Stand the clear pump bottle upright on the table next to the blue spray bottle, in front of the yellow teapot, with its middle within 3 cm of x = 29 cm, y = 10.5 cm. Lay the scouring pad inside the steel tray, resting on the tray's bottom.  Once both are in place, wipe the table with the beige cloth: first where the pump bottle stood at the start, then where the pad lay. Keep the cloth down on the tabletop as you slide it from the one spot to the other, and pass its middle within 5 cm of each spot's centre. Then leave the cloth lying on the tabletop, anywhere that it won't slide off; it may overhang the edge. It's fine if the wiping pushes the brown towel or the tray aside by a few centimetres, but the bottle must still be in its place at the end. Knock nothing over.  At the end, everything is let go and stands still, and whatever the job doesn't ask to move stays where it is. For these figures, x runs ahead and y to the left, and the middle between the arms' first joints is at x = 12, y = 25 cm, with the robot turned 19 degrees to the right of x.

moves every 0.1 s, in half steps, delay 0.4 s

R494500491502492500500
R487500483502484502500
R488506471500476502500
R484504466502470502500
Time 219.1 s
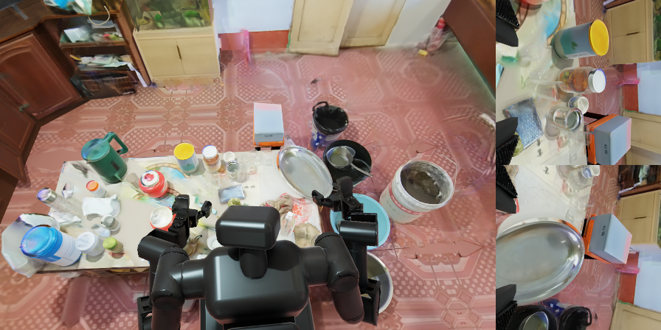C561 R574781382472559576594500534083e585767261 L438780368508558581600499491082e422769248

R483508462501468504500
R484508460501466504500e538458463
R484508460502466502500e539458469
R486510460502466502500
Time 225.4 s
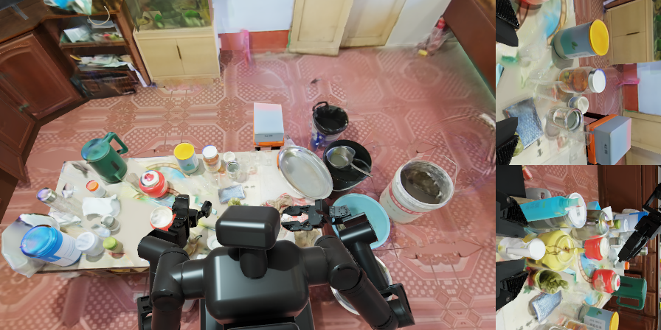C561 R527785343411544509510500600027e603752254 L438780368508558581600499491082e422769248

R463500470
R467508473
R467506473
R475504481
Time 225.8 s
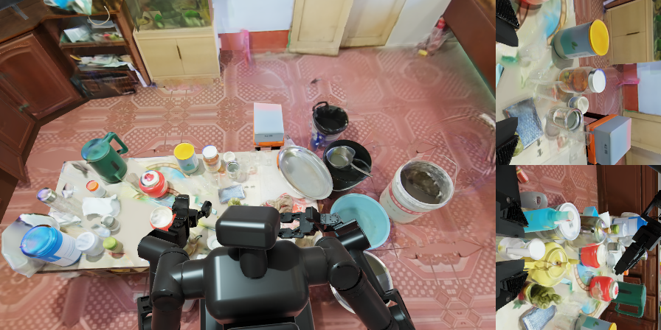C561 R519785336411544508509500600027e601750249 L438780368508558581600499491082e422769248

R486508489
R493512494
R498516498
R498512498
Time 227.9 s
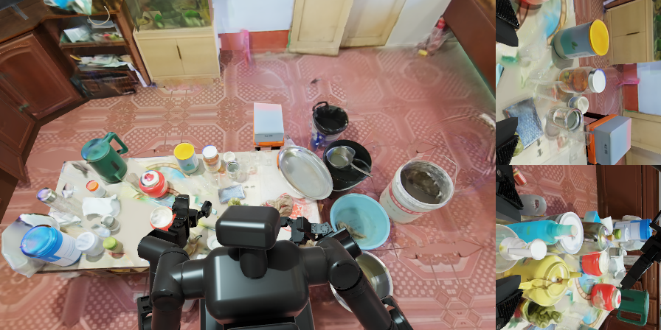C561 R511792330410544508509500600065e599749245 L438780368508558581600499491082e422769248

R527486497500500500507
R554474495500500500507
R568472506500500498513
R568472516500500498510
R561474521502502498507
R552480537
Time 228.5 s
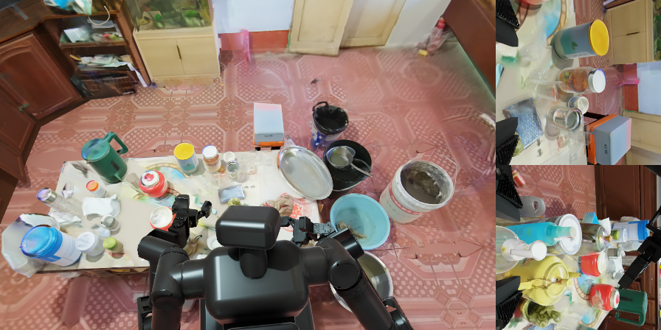C561 R514790330410543508509501600069e599748244 L438780368508558581600499491082e422769248

R544482552
R540482563
R527488569502498492490
R513492574503496486490
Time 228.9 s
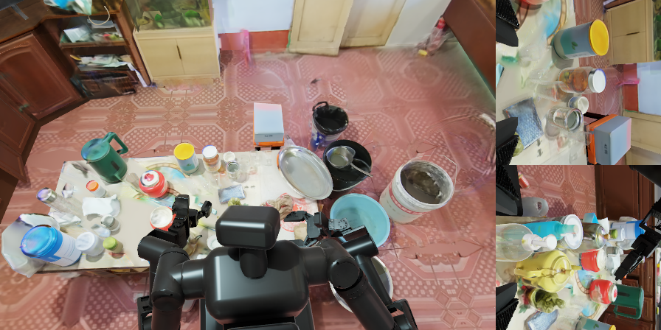C561 R527784332410543508509501600080e602745244 L438780368508558581600499491082e422769248

R506490573503494486492
R490498569502492480488
R477506571503490474491
R475504550504490480493
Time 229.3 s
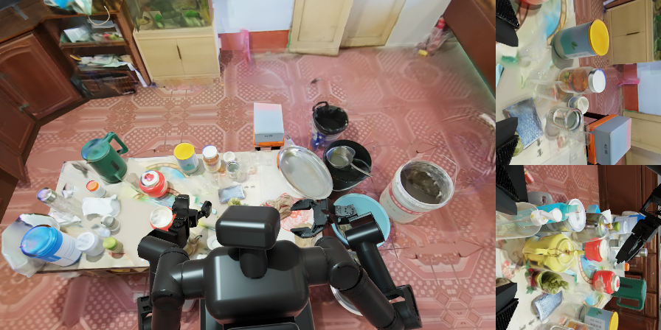C561 R533781345412546508509500600077e607748256 L438780368508558581600499491082e422769248

R472508547502490478490
R464514554502488470492
R474506540504490480494
R472506537502490480490
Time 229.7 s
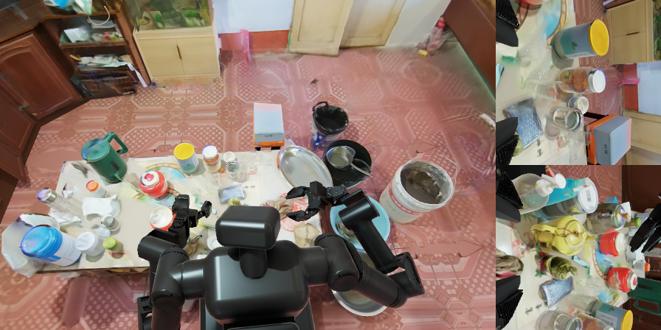C561 R531781358419559504503498600065e615748277 L438780368508558581600499491082e422769248

R465516550502490472492
R472506539504492480494
R468506536502490480490
R466514548502488472492
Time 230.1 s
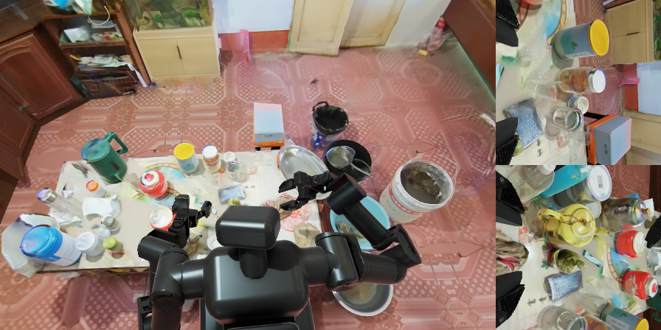C561 R526783367430571499496497600056e616745297 L438780368508558581600499491082e422769248

R468506538502490482494
R468512534502492482490
R466522548501492474491
R463516539500490478494
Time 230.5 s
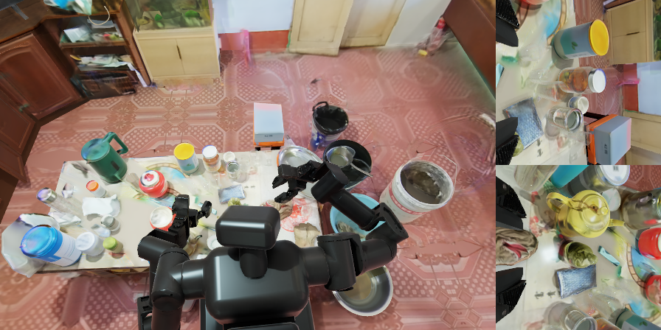C561 R520786376444582497489496599046e610744316 L438780368508558581600499491082e422769248

R466522536502492482490
R461532541502494480492
R455536540502492480494
R456540536501494484492
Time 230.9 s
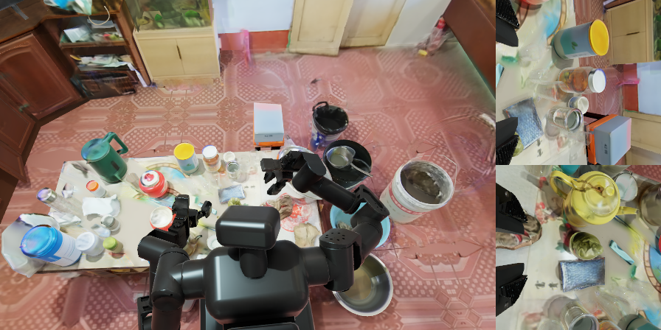C561 R513788384457590494482498598036e598742332 L438780368508558581600499491082e422769248

R455546530500496488494
R456550526500498490500
R457552522499500494500e445500519
R458554518e451504512
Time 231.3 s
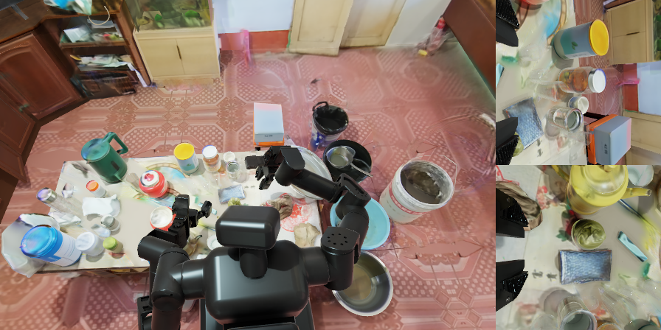C561 R505794391469595494476499597027e585740342 L438780368508558581600499491082e422769248

R462550515
R476534507
R483530505500500498495
R482530509500500498495
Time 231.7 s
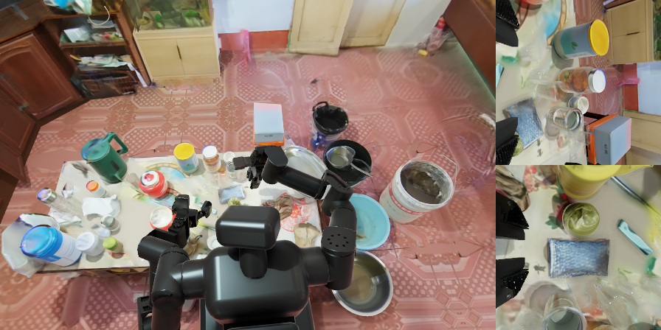C561 R495804396474596493475500597023e573741347 L438780368508558581600499491082e422769248

R479528504
R485524503
R487520502
R489516502
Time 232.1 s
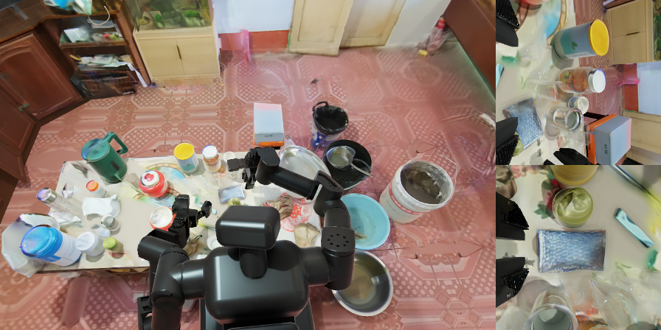C561 R489811398474596494475500597020e567742347 L438780368508558581600499491082e422769248

R491514502
R494512501
R494512501
R494512501
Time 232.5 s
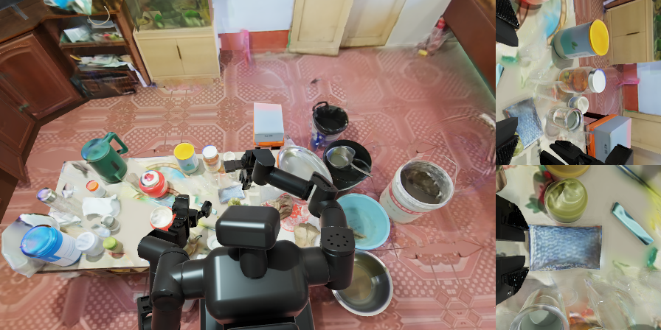C561 R486815399475597494475500597018e562743347 L438780368508558581600499491082e422769248

R492512500
R496508499
R498504498e503492505
Re505492505
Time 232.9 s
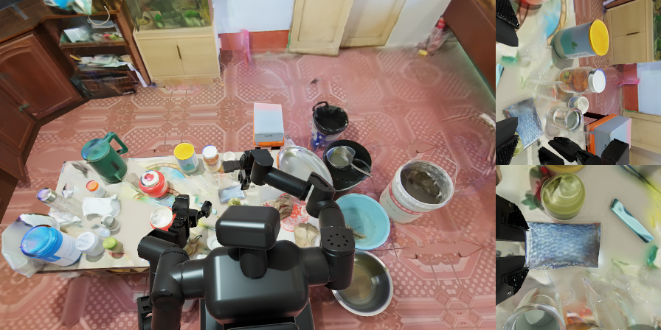C561 R484817400475597494475500597018e560743347 L438780368508558581600499491082e422769248

R505500505
R503500505
R504500503
hold
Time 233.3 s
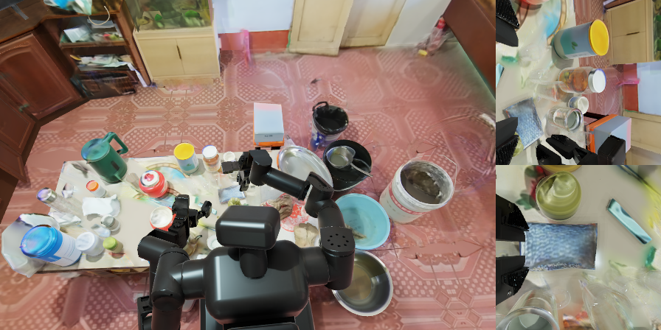C561 R483818399474596493475501597018e559743347 L438780368508558581600499491082e422769248

hold
hold
hold
R487506495
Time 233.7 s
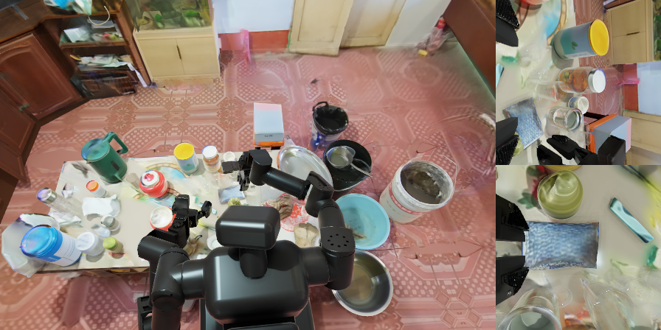C561 R484818399475597493475500597018e559743348 L438780368508558581600499491082e422769248

R475514491
R460522484
R463526482
R474520487
R482520490
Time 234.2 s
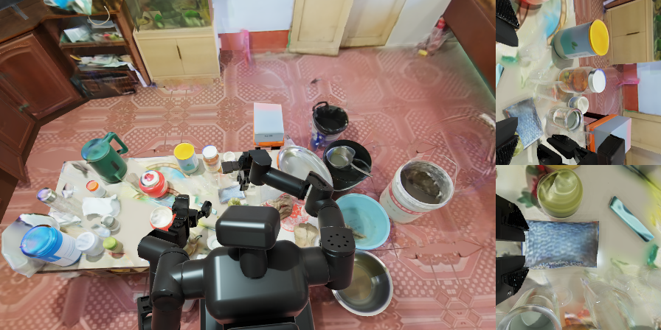C561 R482819399475597494475500597018e558743348 L438780368508558581600499491082e422769248

R484520491
R482520488
R486518491
R491516494e493494503
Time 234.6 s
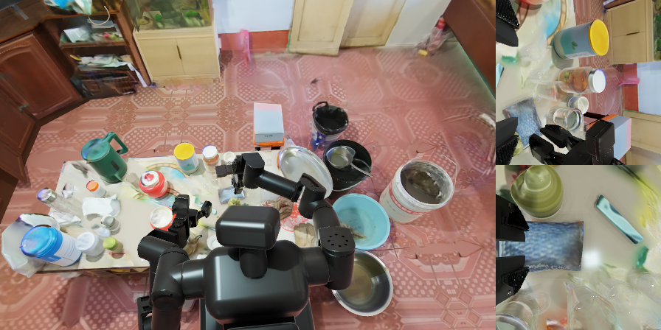C561 R476822397475597494475500597018e552744347 L438780368508558581600499491082e422769248

R495516495e497492505
R500510502
R498512500
R496512497
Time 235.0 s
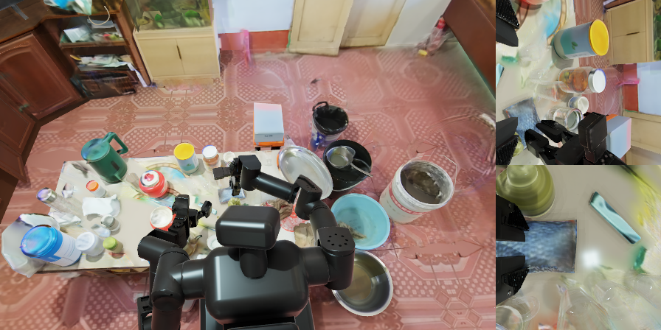C561 R473826395475596493475500597018e549745346 L438780368508558581600499491082e422769248

R497512495
R497510493
R497506493
R499506494
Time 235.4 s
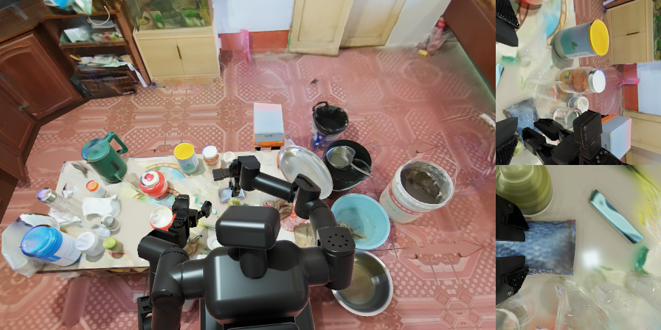C561 R472828396475597494475500597018e548744347 L438780368508558581600499491082e422769248

R499506494
R499504496
R498502498
R500502498
hold
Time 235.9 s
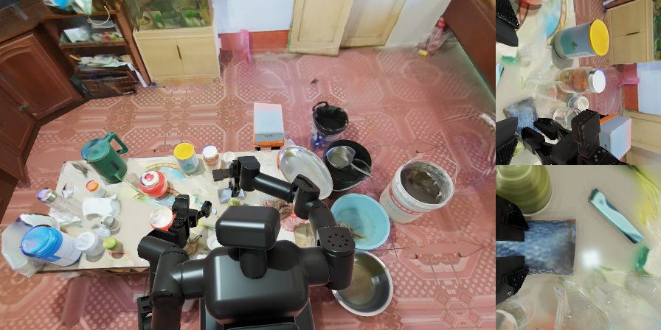C561 R472828396475597494475500597018e548744346 L438780368508558581600499491082e422769248

hold
R511502504
R523502509
R538502516
R545502521
R552502523
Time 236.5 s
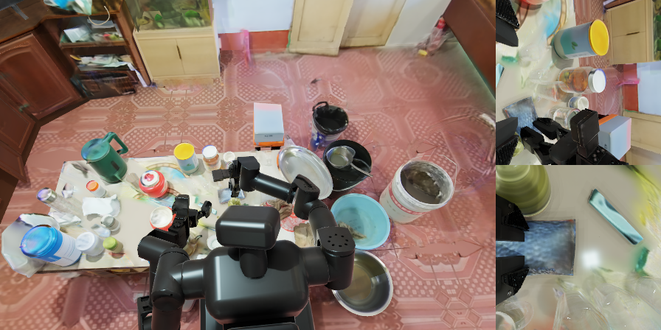C561 R472829395475597493475500597018e548744346 L438780368508558581600499491082e422769248

R556502524
R561502523
R559502522
R559502522
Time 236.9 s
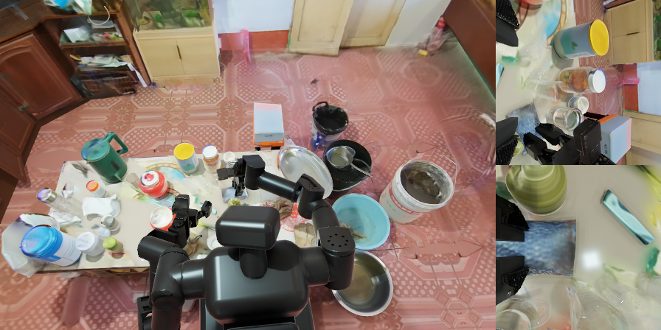C561 R478829397474596493474500597018e553744347 L438780368508558581600499491082e422769248

R557502520
R555496519
R548492516
R528492512
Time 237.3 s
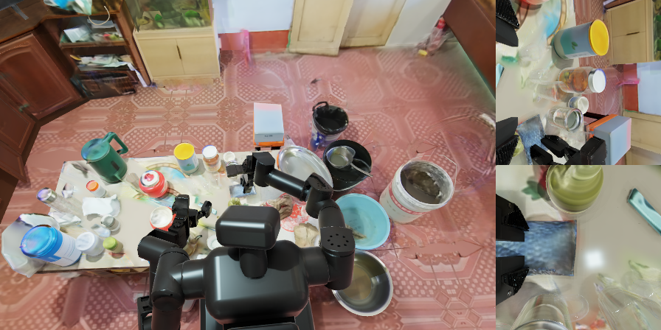C561 R488829401474596493474500597018e560744347 L438780368508558581600499491082e422769248

R507482507504500501511
R493472505506500501511
R487476503507500504527
R483482505507500504522
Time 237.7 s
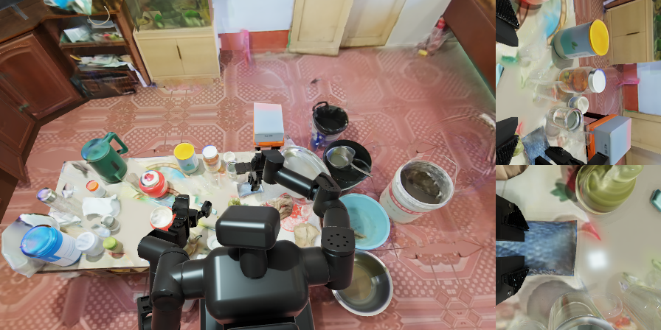C561 R498829404475597493475501597018e566743347 L438780368508558581600499491082e422769248

R491490504506500501515
R491490504506500501524
R491492504506500501520
R491492502504500501515
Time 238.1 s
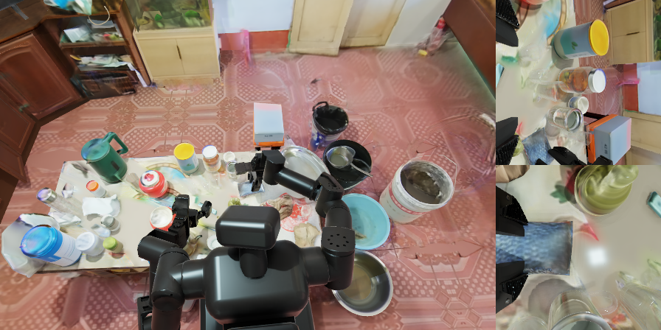C561 R497826403474597496475498597036e568743347 L438780368508558581600499491082e422769248

R491492502506500501524
R489492504505500503520
R491492502505500503515
R497492505504502501507
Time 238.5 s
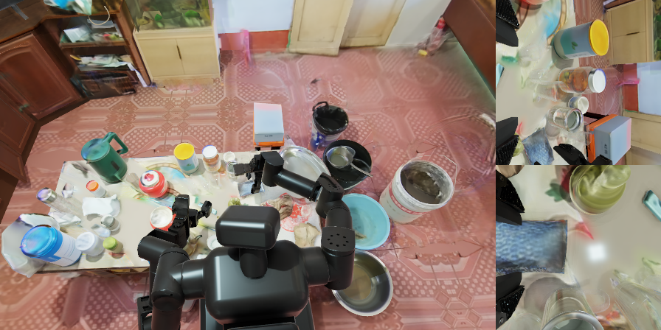C561 R495825403474596498475495597061e569743346 L438780368508558581600499491082e422769248

R497492505
R498492508
R497492505
R497492505
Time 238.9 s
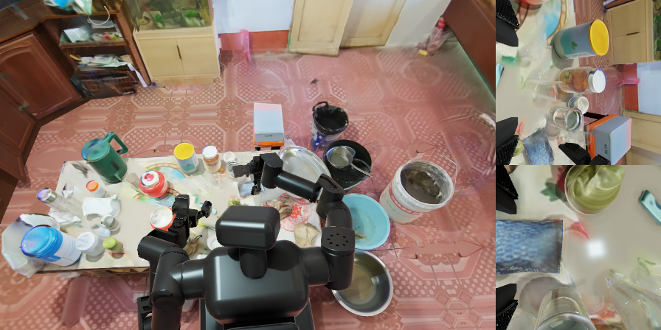C561 R493825403473596501475492596082e569744346 L438780368508558581600499491082e422769248

R496492507
R499494506
R499494506
R500498502
hold
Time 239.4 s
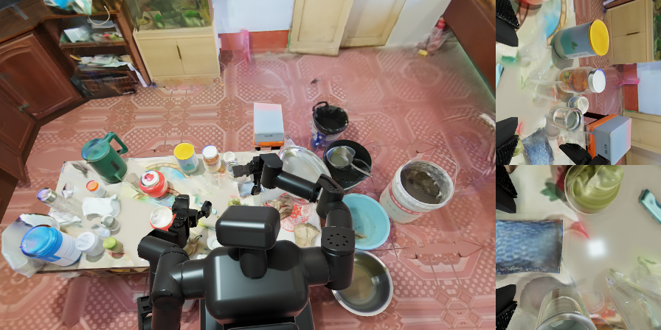C561 R493825403473596501475492596083e569744346 L438780368508558581600499491082e422769248

hold
hold
R498512498
R499524494
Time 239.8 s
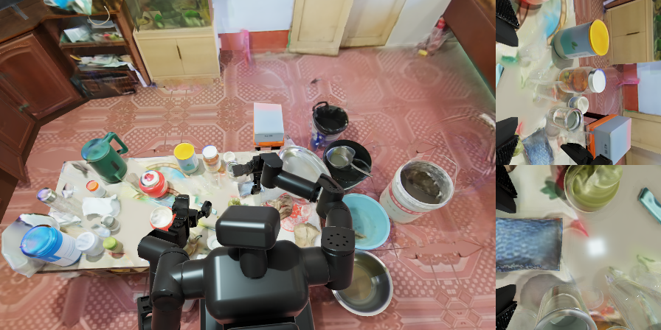C561 R493824403473596502475491596083e569744346 L438780368508558581600499491082e422769248

R498536487
R498538487
R498530489
R502526492
R501524494
R501524494
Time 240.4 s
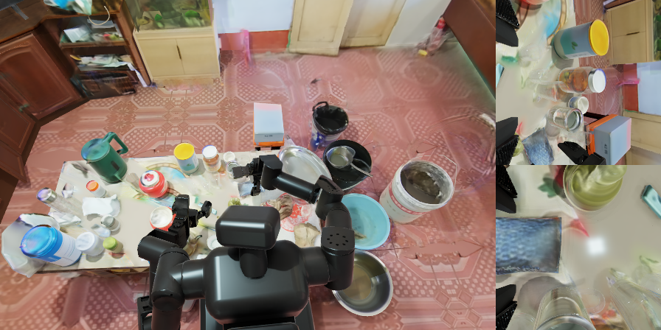C561 R492828403472596502475491596083e568745345 L438780368508558581600499491082e422769248

R501516496
R501514496
R501514496
R501516494
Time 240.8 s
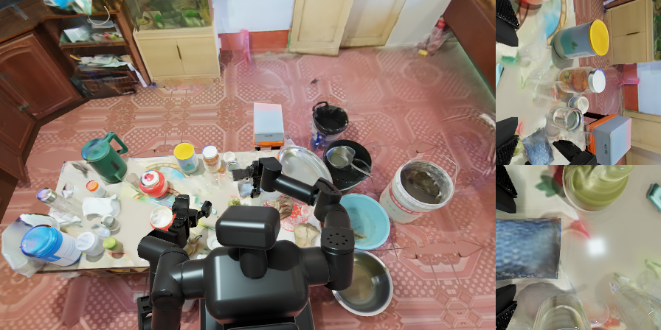C561 R492832402472596502475491596083e567747344 L438780368508558581600499491082e422769248

R501518496
R499516496
R501512494498500500475
R501508494500500500475
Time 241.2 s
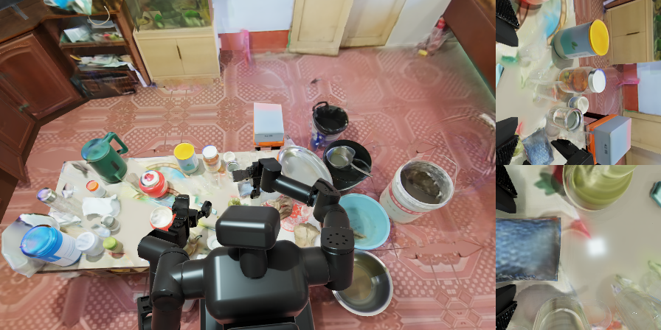C561 R492834402472596502475491596083e567747344 L438780368508558581600499491082e422769248

R501506496500500500478
R503506495498500500487
R505506495498502500487
R505506495498502500487
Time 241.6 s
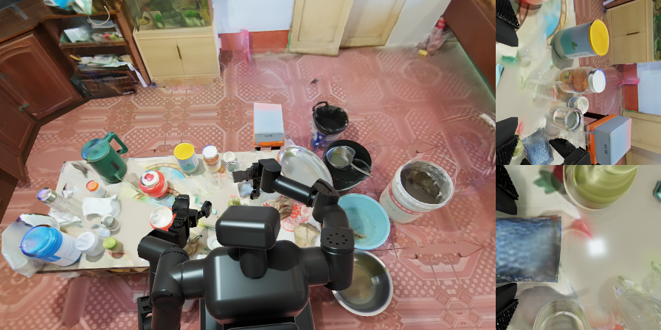C561 R492836402472596502475491596076e566748343 L438780368508558581600499491082e422769248

R503506496
R503504496
R503504496
R502504498
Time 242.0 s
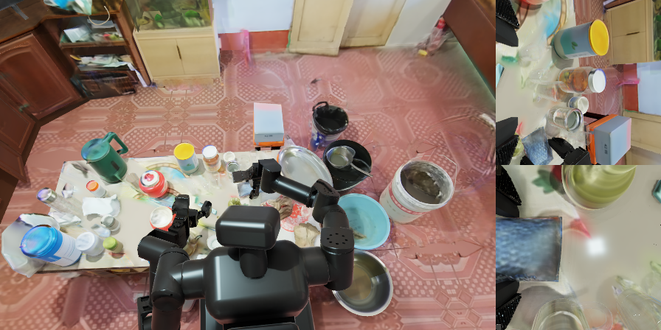C561 R492836402472596502476490597072e566748343 L438780368508558581600499491082e422769248

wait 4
R502470498
R502438498
R518414514502508500490
R532408523504518503490
R553442529504526501490
R556472528504528503490
R549490520502524502490
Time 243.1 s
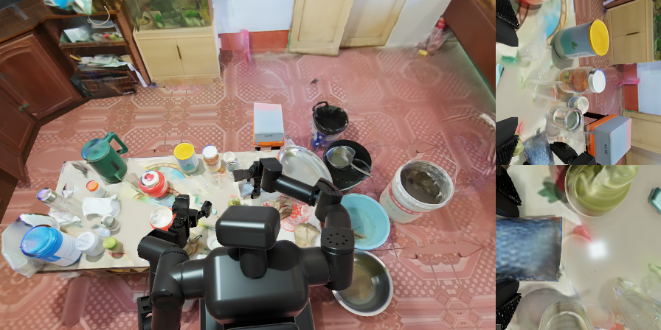C561 R494830401473596501478493597072e569746344 L438780368508558581600499491082e422769248

R553494521502524500490
R556492524502526500490
R555494521502524502490
R552492523502524502490
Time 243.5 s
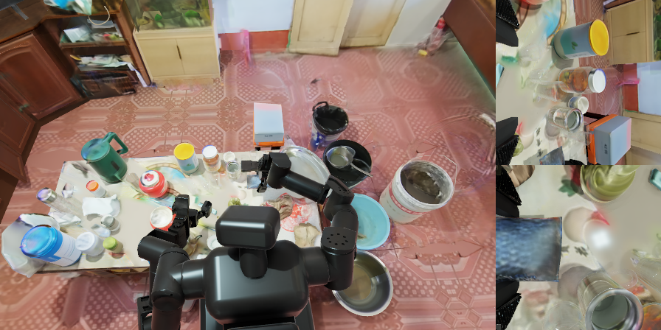C561 R506821405474596507495492600072e577744343 L438780368508558581600499491082e422769248

R558494524502528502490
R552492523502526500490
R555494521500526500490
R558492526502526502490
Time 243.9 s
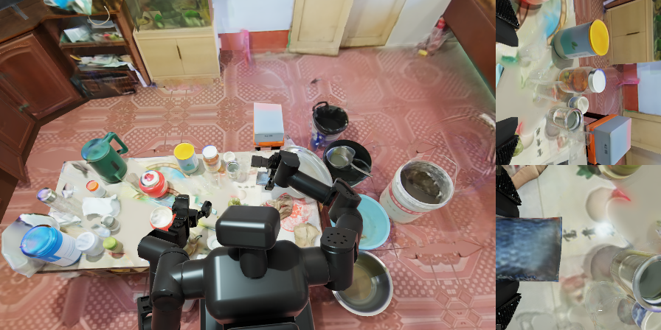C561 R518821409476596511513492599072e582745340 L438780368508558581600499491082e422769248

R558494526502526500490
R558494524502526500490
R560494525502528502490
R561496523502526500490
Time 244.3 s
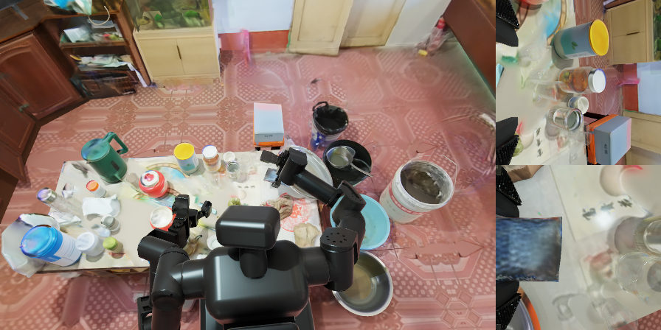C561 R529821413478596516532492595072e585746338 L438780368508558581600499491082e422769248

R559496522500526500490
R560494525500528500490
R556494526502526500490
R552498523502526502490e493510496
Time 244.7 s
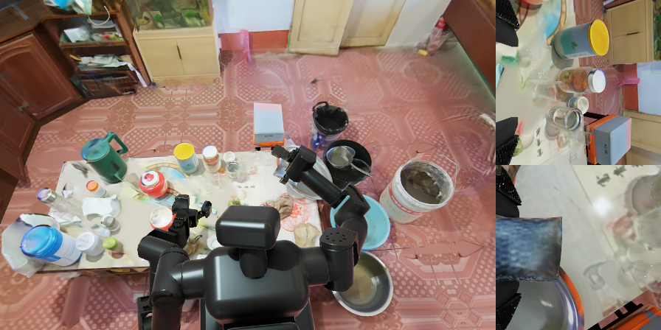C561 R542821417481596520549491587072e587746336 L438780368508558581600499491082e422769248

R558504524502528502490
R553506521500524502490
R538520516500518500490
R522530513502512500490
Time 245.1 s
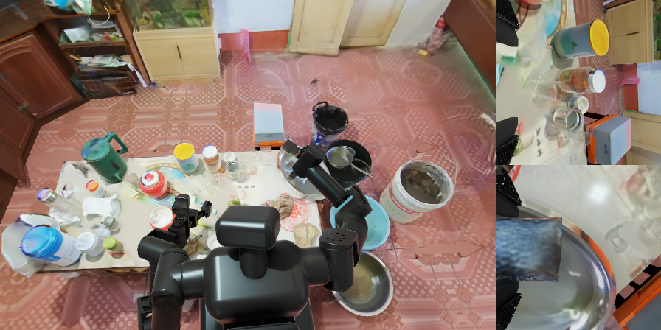C561 R555821421486596523564491576072e588747336 L438780368508558581600499491082e422769248

R514534509502508502490
R509522506
R501516504
R495516505
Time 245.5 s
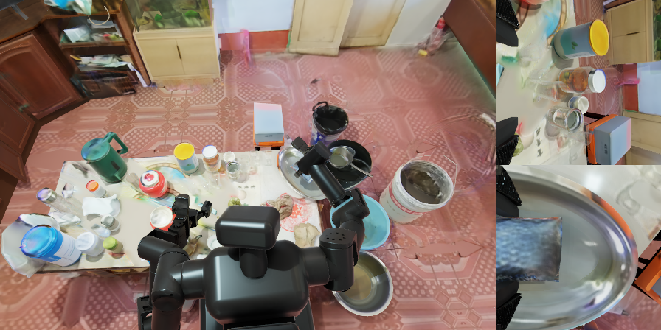C561 R564824424490596525575491566072e586748335 L438780368508558581600499491082e422769248

R495518503
R495514505
R497510505
R495508505
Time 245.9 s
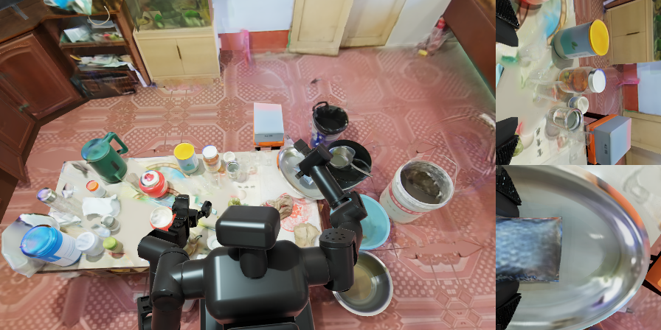C561 R567830425490596525577491564072e584750335 L438780368508558581600499491082e422769248

R495508503
R495508505
R497508505
R495502505
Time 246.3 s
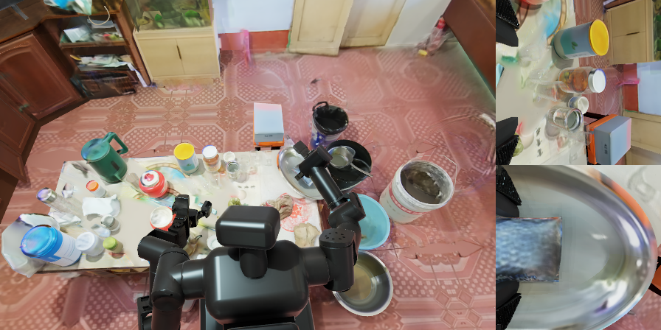C561 R567833425490596525577491564072e583751335 L438780368508558581600499491082e422769248

R495498503
R495498503
R495496503
R495496503
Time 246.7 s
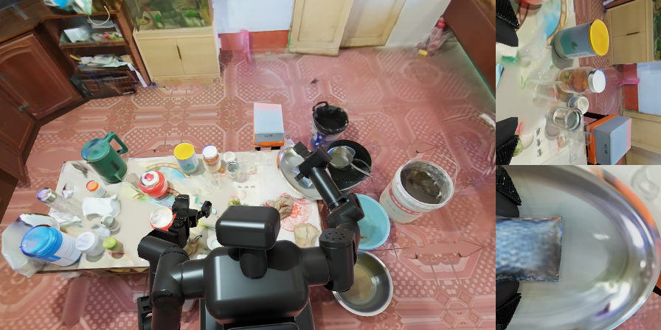C561 R567835425490596525577491564072e582752334 L438780368508558581600499491082e422769248

R495496503
R495498503
R497498504
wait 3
R500498502500502500514
R500500502500502500511
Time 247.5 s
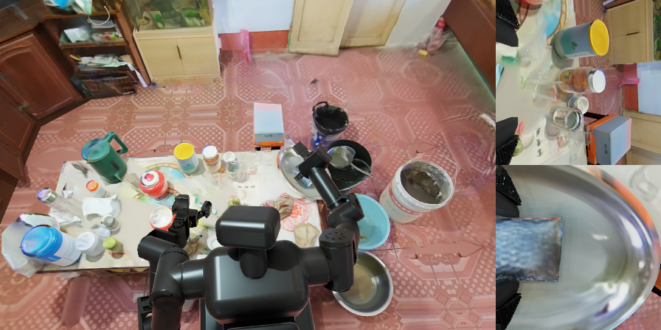C561 R566835425490596526577491564072e582752334 L438780368508558581600499491082e422769248

R500500500500500500509
R502500500500500498505
hold
hold
hold
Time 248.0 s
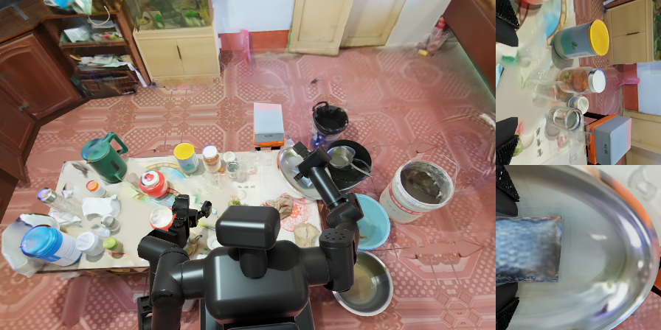C561 R566835425489596526577492563080e582752335 L438780368508558581600499491082e422769248

hold
R500478500
R500458500
R501438504
R502430502
R499454504
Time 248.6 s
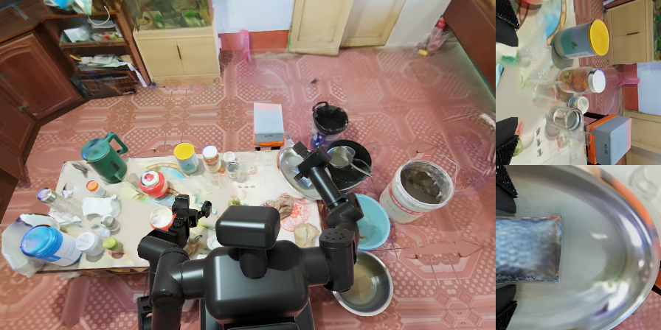C561 R566834425490596526577491563083e582751335 L438780368508558581600499491082e422769248

R499484504
R500502498
hold
hold
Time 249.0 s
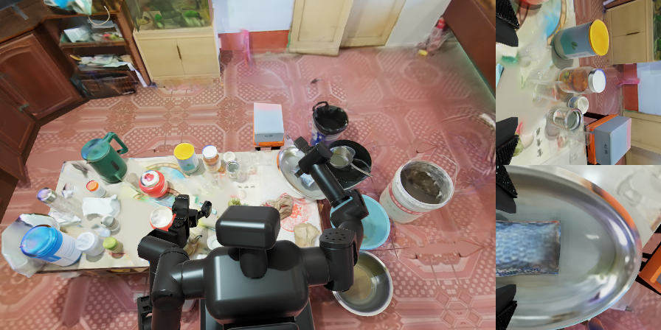C561 R566823425490596526577491563083e585749336 L438780368508558581600499491082e422769248

R502496492500490498500
R502492488501480496500
R504488482502470492500
R500486478504464489500
R501484476504462489500
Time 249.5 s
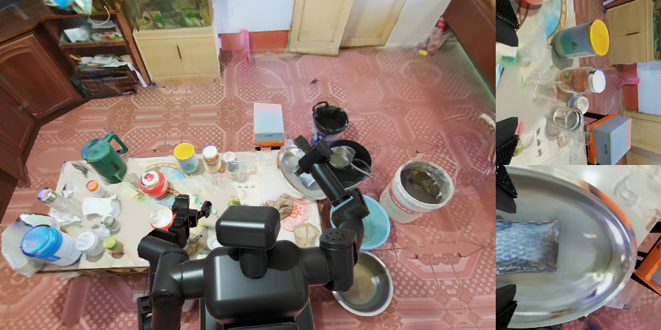C561 R566822425490596526576491564083e587748336 L438780368508558581600499491082e422769248

R497486473502460490500
R500486471502460488500
R500486471502462488500
R498488469502462488494
